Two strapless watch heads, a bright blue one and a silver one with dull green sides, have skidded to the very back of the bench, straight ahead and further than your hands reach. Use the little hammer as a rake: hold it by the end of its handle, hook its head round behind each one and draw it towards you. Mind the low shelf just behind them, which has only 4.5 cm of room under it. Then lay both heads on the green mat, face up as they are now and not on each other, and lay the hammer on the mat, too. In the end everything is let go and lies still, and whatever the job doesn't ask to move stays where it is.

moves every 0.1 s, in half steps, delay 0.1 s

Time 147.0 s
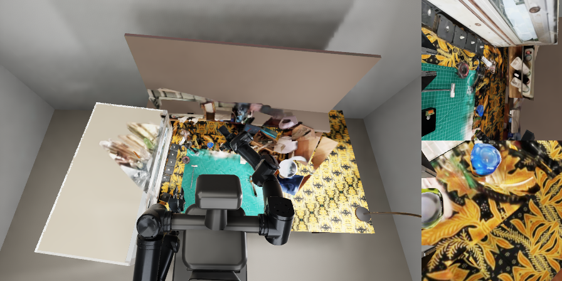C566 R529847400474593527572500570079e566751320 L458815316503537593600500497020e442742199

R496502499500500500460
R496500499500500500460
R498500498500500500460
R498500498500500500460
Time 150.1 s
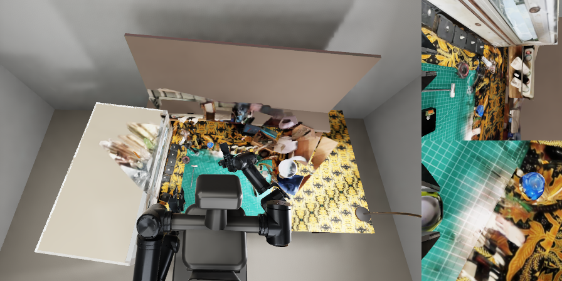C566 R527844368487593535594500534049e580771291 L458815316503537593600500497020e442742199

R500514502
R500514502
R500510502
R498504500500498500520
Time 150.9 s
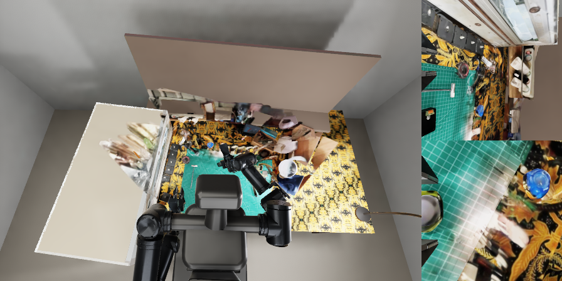C566 R527847368487593535594500535067e580771292 L458815316503537593600500497020e442742199

hold
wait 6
R500476500
R500452500
R478442530509500504500
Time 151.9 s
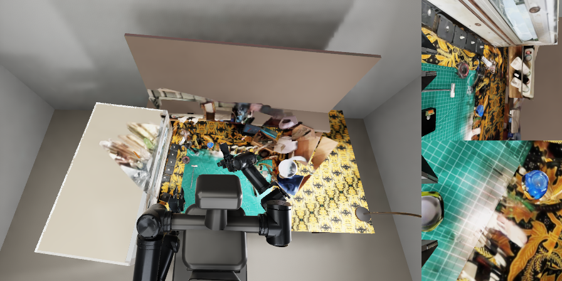C566 R527844368488593534594500535067e579770292 L458815316503537593600500497020e442742199

R459448554514498507500
R449468563514496507500
R451486564515496505500
R452500558513496505500
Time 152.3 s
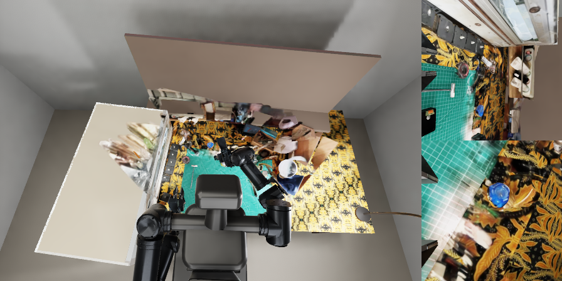C566 R520836378483589543593500536067e577769297 L458815316503537593600500497020e442742199

R469500534507496503500e494484528
R473500533507498503500e494482528
R475500543511498502500
R472500541511498502500
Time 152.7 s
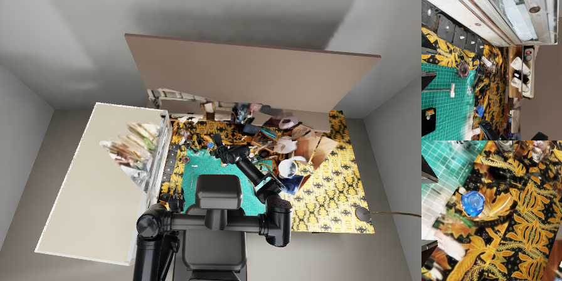C566 R513836387480585548593501537067e574766302 L458815316503537593600500497020e442742199

R473500533507498503500
R481502523505498503500
R484500518
R485502516504498501500
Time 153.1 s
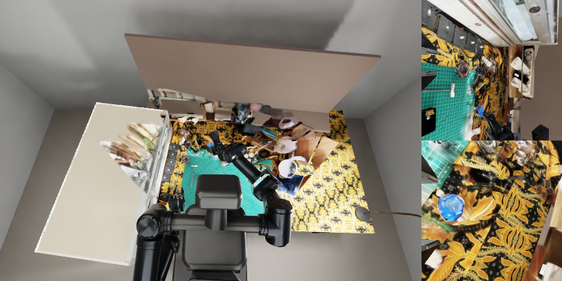C566 R508836393478582552592500539067e570764306 L458815316503537593600500497020e442742199

R485500516e500486516
R490500510e502486518
R497500515504498499500
R495500513
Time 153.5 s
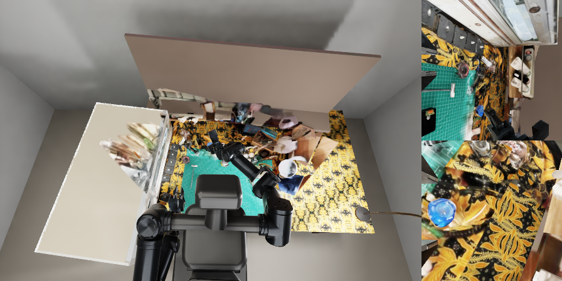C566 R505836396476581554592501539067e568762308 L458815316503537593600500497020e442742199

R492502508502500500500
R492500508
R495500503
Re508494506
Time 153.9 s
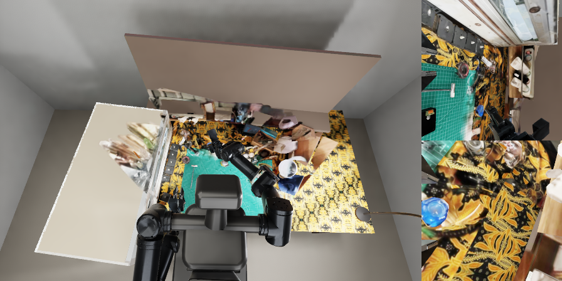C566 R504836398477580555592500539067e567762309 L458815316503537593600500497020e442742199

Re510494506
R507502503
R506502501
hold
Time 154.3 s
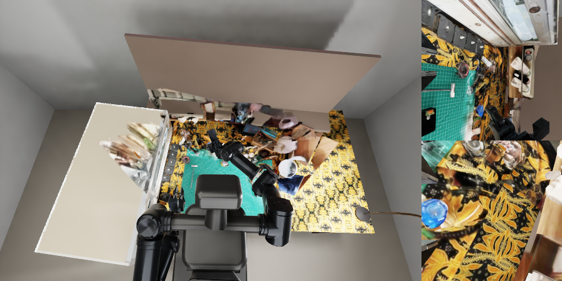C566 R504836398476580555592500540067e568761310 L458815316503537593600500497020e442742199

hold
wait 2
R495516507
R493528516
R492520512
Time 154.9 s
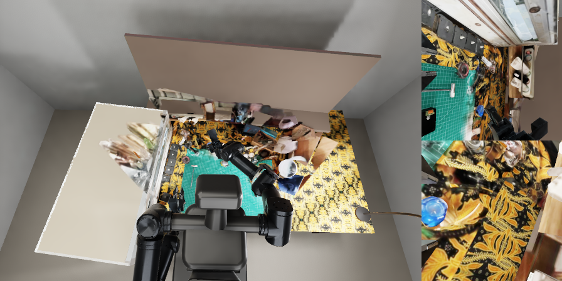C566 R504838399476580555592500539067e566760311 L458815316503537593600500497020e442742199

R494516510
R494518510
R495520507
R495516505
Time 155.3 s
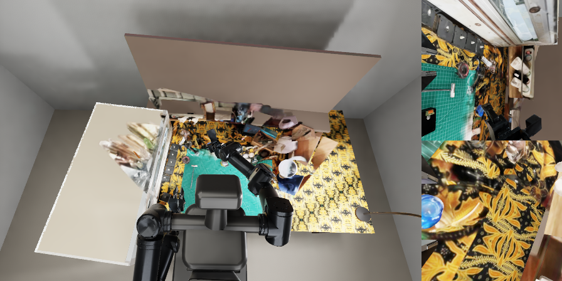C566 R503843401477580555592500539067e562759312 L458815316503537593600500497020e442742199

R497514505
R497514503e494490510
R497512503e494490510
R501512506
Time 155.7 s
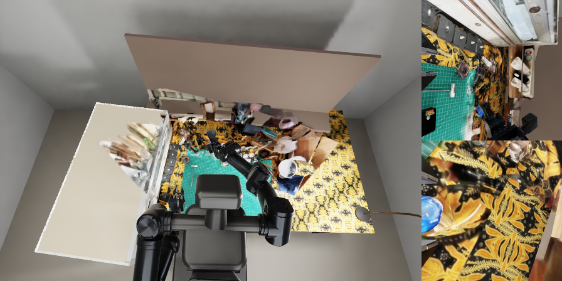C566 R503846401476580555592501539067e559758313 L458815316503537593600500497020e442742199

R499506504
R498502500502500500460
R498498500502500502460
R500500498500498500460
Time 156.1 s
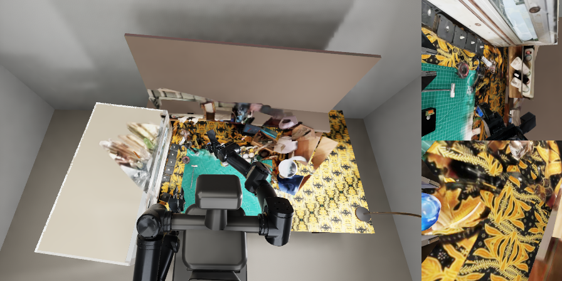C566 R503846402476580556592500539052e558757314 L458815316503537593600500497020e442742199

R502504498498500500460
R502504498500500500460
R502504498500500500460
R502504498
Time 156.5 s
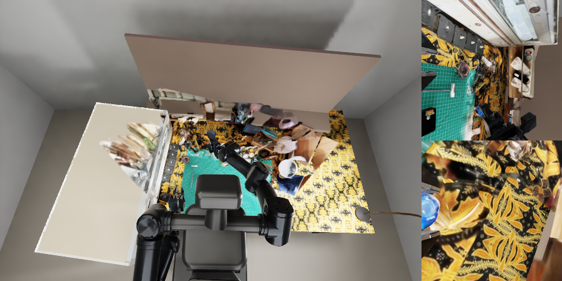C566 R502846402476579556592500539046e558757314 L458815316503537593600500497020e442742199

R502504498
R502504498
R502504498
R502504498
R502502498
hold
hold
R502502498
R502502498
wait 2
R500482498
R501462496
R499452478
R498454455
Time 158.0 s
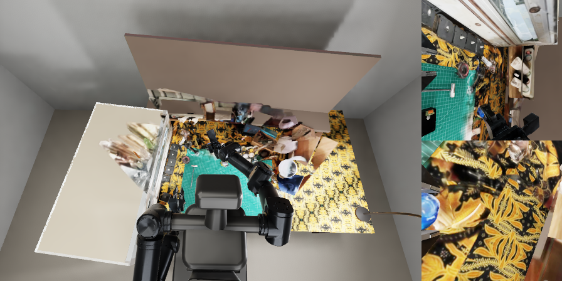C566 R503842400477580555592499540046e562758313 L458815316503537593600500497020e442742199

R498472455
R499486449
R501492438
R499498433
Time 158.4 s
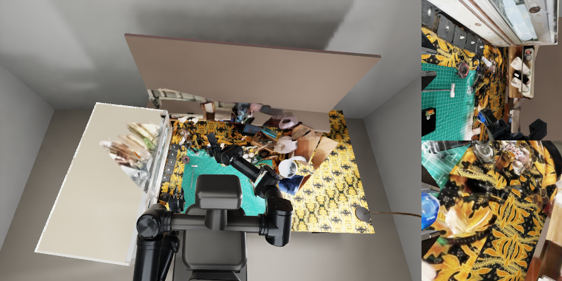C566 R503837390477580556592499540046e572763307 L458815316503537593600500497020e442742199

R499500433
R500498434
R499500441e530512471
R499498461e521504483
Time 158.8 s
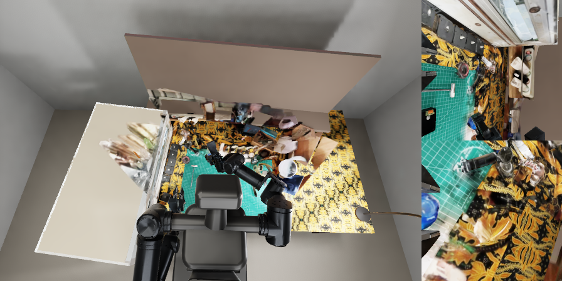C566 R503838377476580555592500539046e579767300 L458815316503537593600500497020e442742199

R500512480
R498520490
R498526490
R496520493
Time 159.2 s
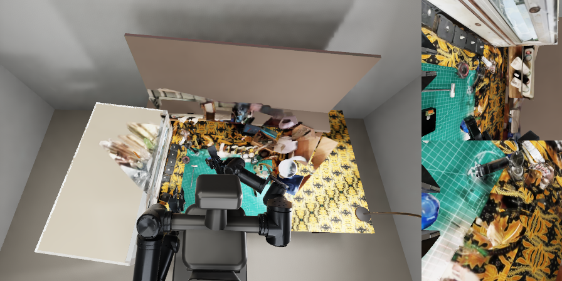C566 R504841372476580555592500540046e581768297 L458815316503537593600500497020e442742199

R495514495
R496506499
R494506501
R495508503
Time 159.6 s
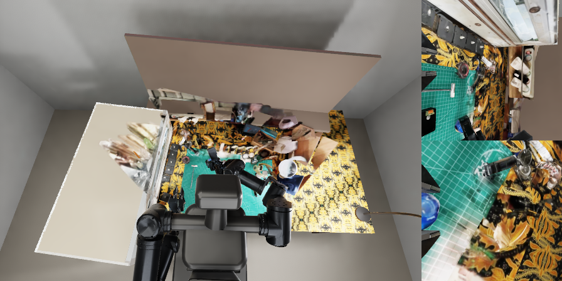C566 R504844371477580555592500540046e580768296 L458815316503537593600500497020e442742199

R494512501
R495510503
R495504503500500500520
R498502500500500500520
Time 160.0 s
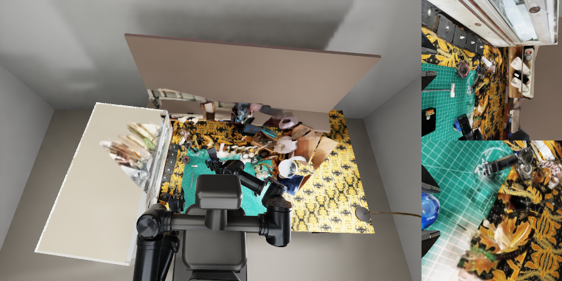C566 R504846372476580556592500539046e579769296 L458815316503537593600500497020e442742199

R498502498500500500517
R497498503500500502505
R497498503
R497496503
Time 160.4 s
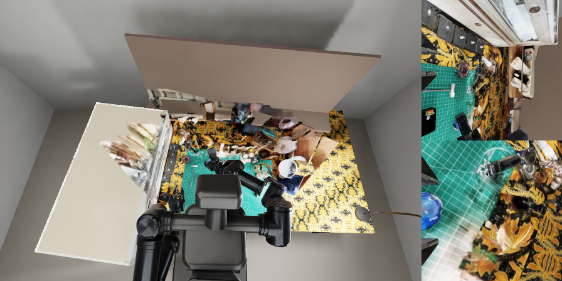C566 R504847371476580555592500540064e579769296 L458815316503537593600500497020e442742199

R497496503
R498496502
R498496502
R497496503
R497496503
R497496505
R497496505
R497496503
R497496503
R497496503
R497496503
R497496503
R497496503
R498498502
R498498502
hold
R498474502
R500450500
R510426481
R522416460
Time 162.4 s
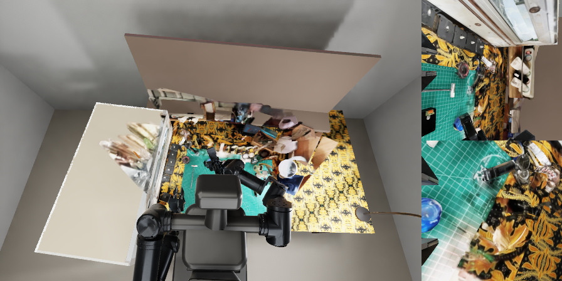C566 R503840370476580555592500540064e582768295 L458815316503537593600500497020e442742199

R526438443
R527460439
R528472432
R517482457
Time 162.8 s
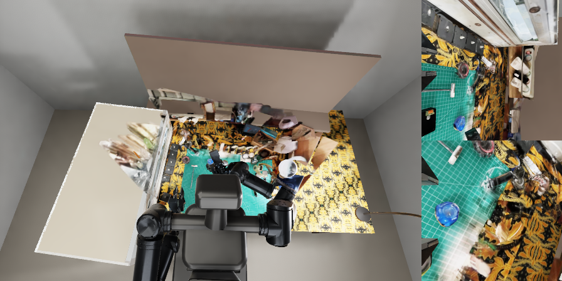C566 R508828359476580556592500540064e591768290 L458815316503537593600500497020e442742199

R517482459e519504465
R522474450e525504457
R524470435
R517484457
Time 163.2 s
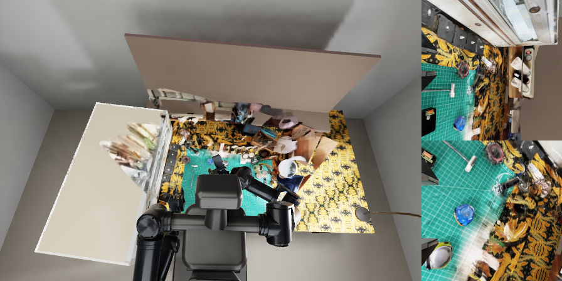C566 R511823350476579556592500540064e597768283 L458815316503537593600500497020e442742199

R518484461
R519478459
R519478455
R516484462
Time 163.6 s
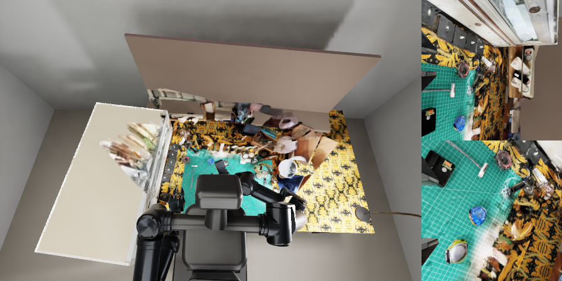C566 R514818341476580555592500540064e602767278 L458815316503537593600500497020e442742199

R512488473
R510490479
R509492484
R509494484
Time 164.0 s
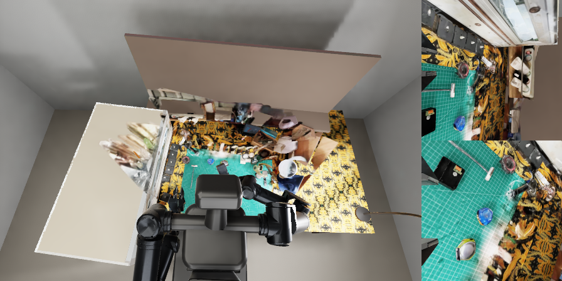C566 R516816336476580555592500540064e605765275 L458815316503537593600500497020e442742199

R507494486
R508494488
R508494488
R508494488
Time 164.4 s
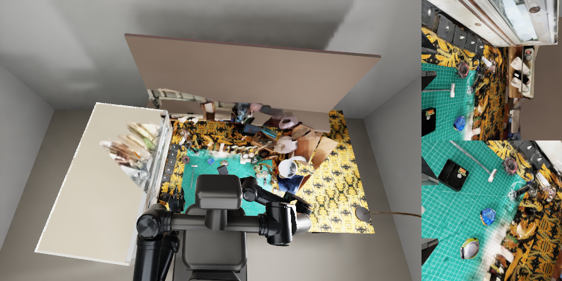C566 R517814333476580555592500540064e607765273 L458815316503537593600500497020e442742199

R504496491
R503498497
hold
hold
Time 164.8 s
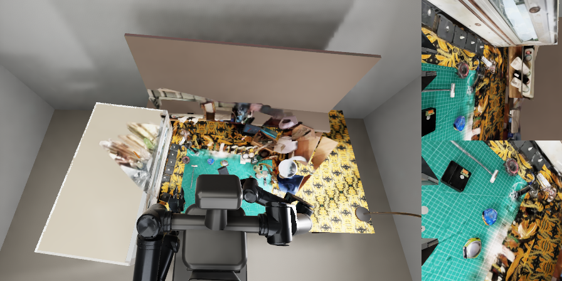C566 R518814331476580555592500540064e607764272 L458815316503537593600500497020e442742199

hold
hold
hold
hold
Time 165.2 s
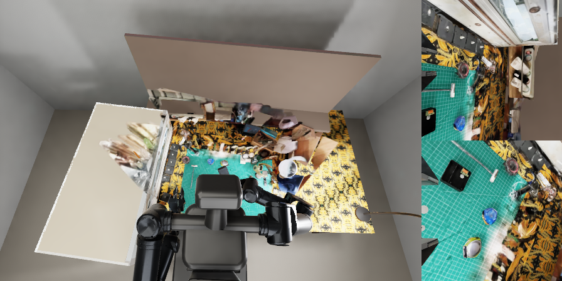C566 R518814331476580555592500540064e608764272 L458815316503537593600500497020e442742199

hold
hold
hold
hold
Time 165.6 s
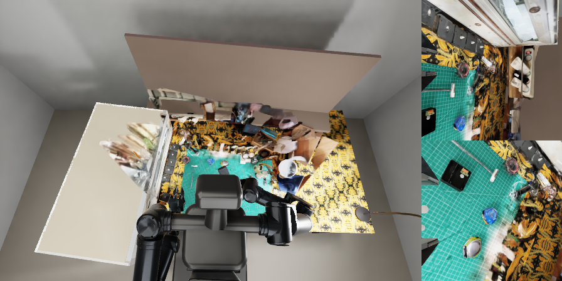C566 R518814331476580555592500540064e608764272 L458815316503537593600500497020e442742199

hold
hold
hold
hold
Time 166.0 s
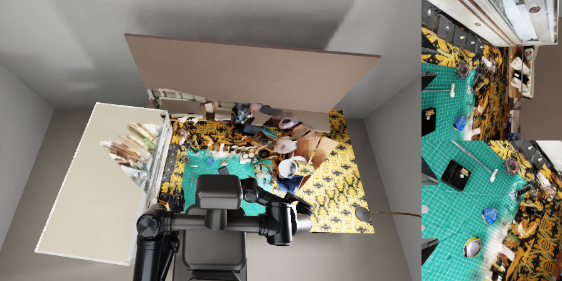C566 R518814331476580555592500540064e608764272 L458815316503537593600500497020e442742199

done
